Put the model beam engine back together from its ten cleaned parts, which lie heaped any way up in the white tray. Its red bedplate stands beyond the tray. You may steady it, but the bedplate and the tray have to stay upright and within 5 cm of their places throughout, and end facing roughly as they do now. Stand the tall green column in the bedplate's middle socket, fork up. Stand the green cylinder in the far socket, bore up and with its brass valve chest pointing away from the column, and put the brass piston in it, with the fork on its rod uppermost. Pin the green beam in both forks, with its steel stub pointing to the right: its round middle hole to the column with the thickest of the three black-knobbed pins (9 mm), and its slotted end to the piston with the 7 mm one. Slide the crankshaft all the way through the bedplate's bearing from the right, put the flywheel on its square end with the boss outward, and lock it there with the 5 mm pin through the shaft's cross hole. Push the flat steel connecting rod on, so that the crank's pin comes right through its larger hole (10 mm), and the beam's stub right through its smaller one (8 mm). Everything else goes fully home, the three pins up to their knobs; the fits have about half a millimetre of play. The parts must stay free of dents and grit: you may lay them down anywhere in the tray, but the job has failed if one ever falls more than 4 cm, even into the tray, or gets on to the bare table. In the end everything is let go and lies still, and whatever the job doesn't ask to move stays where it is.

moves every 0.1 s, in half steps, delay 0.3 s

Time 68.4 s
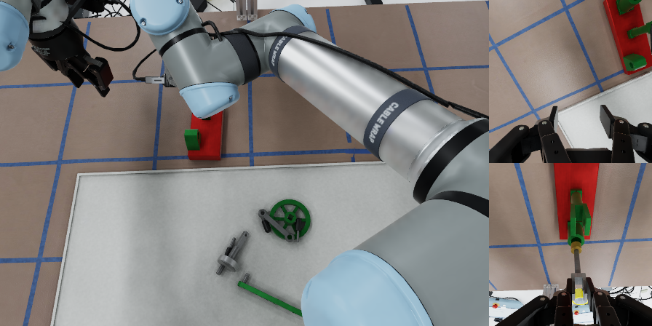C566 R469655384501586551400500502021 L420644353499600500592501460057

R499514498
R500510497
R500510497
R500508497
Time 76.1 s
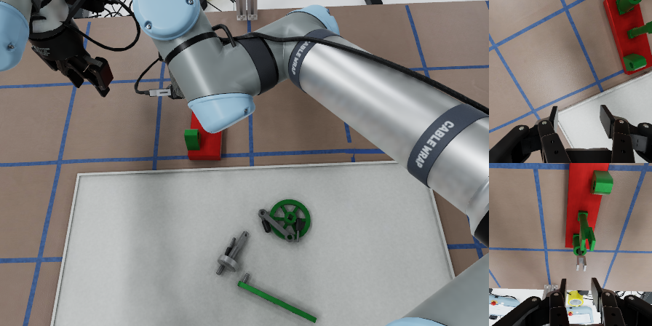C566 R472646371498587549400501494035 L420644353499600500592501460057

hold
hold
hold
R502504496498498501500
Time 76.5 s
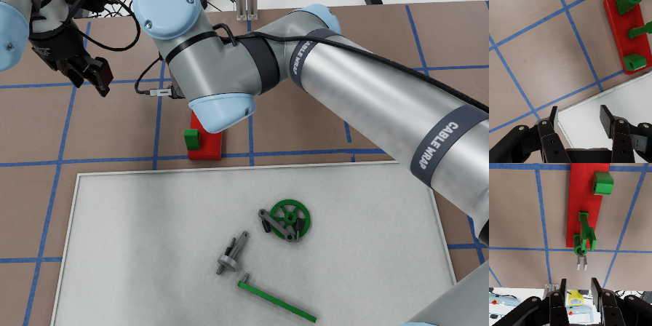C566 R473645371498587549400501494035 L420644353499600500592501460057

R512514482496492498500
R527528458494484495500
R547544432490474493500
R565562402487466489500
R581580370483456487500
R595594341481448487500
R605604314479442488500
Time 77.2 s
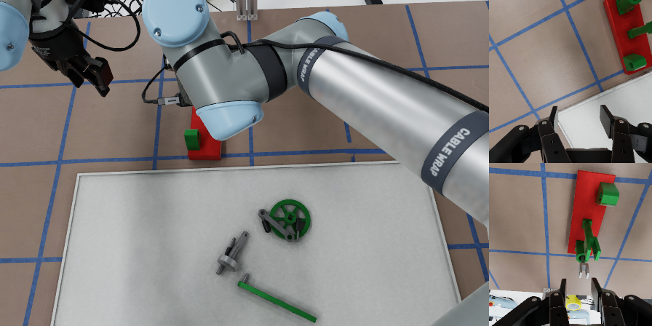C566 R477650363496589545401504484035 L420644353499600500592501460057

R611610292479438488500
R586586335484452492500
R588586325485452493500
R585586318486452495500
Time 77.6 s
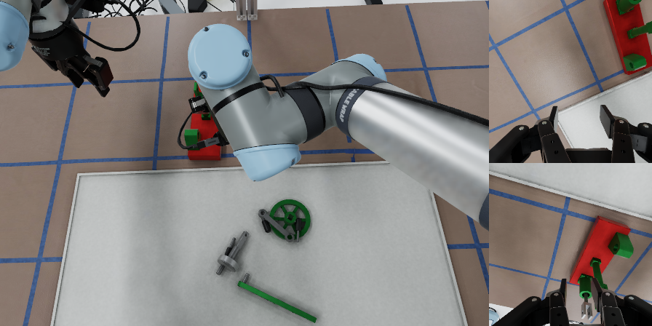C566 R489662343492593536408507462035 L420644353499600500592501460057

R589590302485448496500
R589590298486448498500
R580582309487452499500
R567570336490460500500
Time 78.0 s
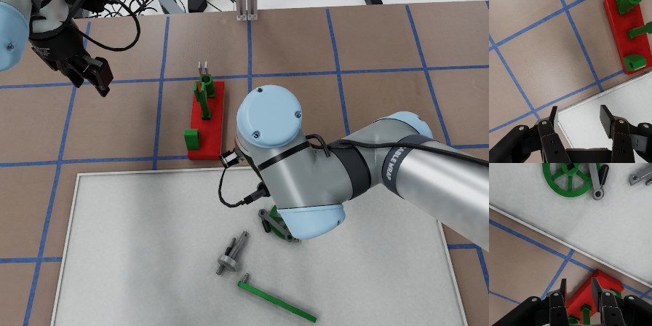C566 R499671324489595529416507445035 L420644353499600500592501460057

R549552376493470500500
R532534418496482501500
R518518453497490500500
R510510476
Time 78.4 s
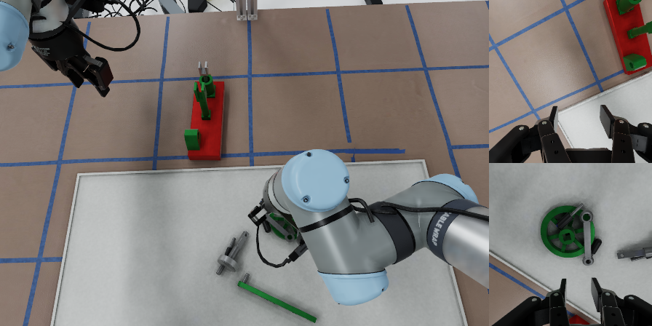C566 R508680302484596522429504430035 L420644353499600500592501460057

R505504489
R502502496
hold
hold
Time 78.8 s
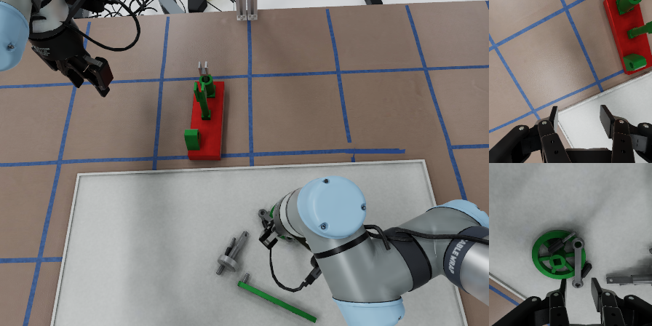C566 R510683296484597520432503427035 L420644353499600500592501460057

hold
hold
R497508502498500501483
R498516504500500503483
R496524505498500501483
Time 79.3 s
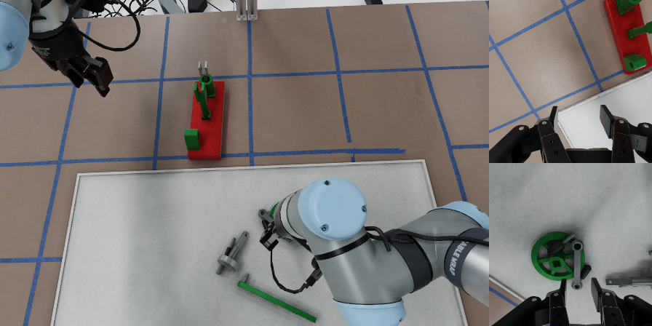C566 R510683296484597520432503427035 L420644353499600500592501460057

R496528505
R496528505498500501493
R496526505
R495524504
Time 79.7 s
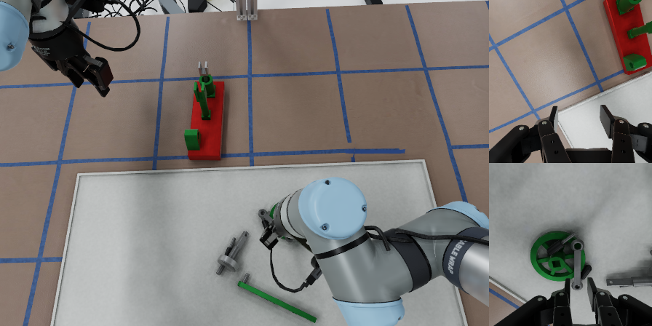C566 R510685297483597519432503427018 L420644353499600500592501460057

R497522502
R497520502
R497518502
R497518502
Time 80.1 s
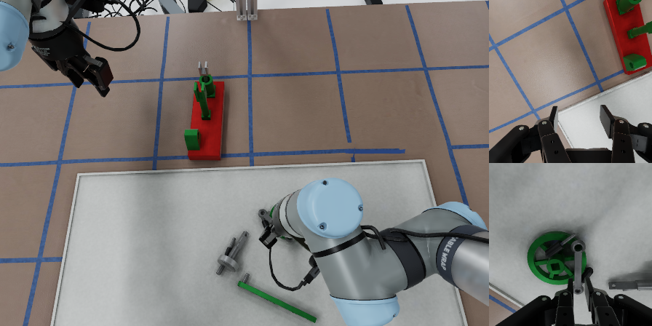C566 R509687297483597519432502427018 L420644353499600500592501460057

R497516502
R498514501
R498512501
R498512501
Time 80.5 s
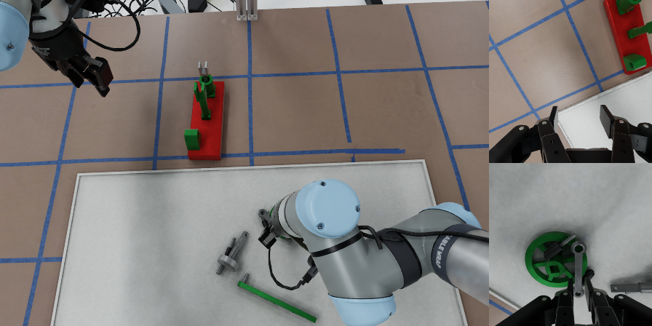C566 R509689298482597519432502427018 L420644353499600500592501460057

R497512500
R497512500
R497510500
R497510500
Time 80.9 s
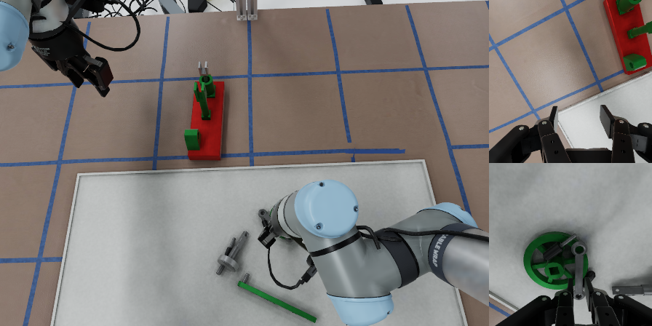C566 R509691298482597519432502427018 L420644353499600500592501460057

R498510501
R498510501
R498510501
R498510501
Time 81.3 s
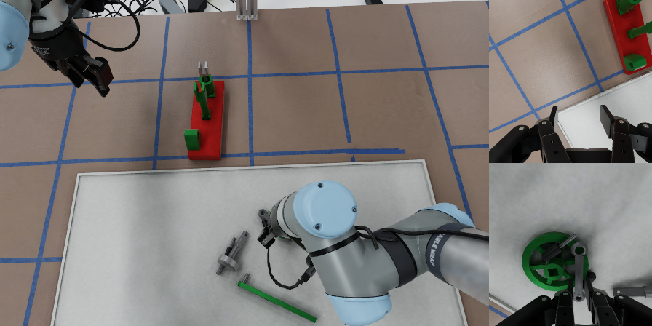C566 R509692298482597519432502427018 L420644353499600500592501460057

R498510501
R497510500
R497508500
R497506500
